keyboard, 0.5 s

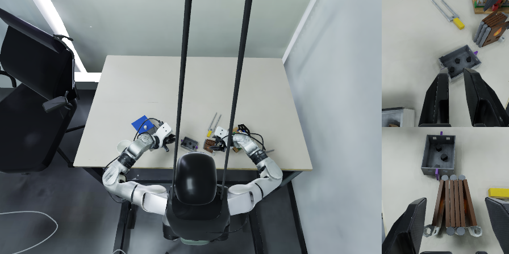R 120 950 479, -72 64 27, 36 2 93, 57. L -58 893 475, 68 58 46, 57 -1 -82, 14. Camera 1019, 1 86 51, 100 -2 0

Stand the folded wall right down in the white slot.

R> f1 x57
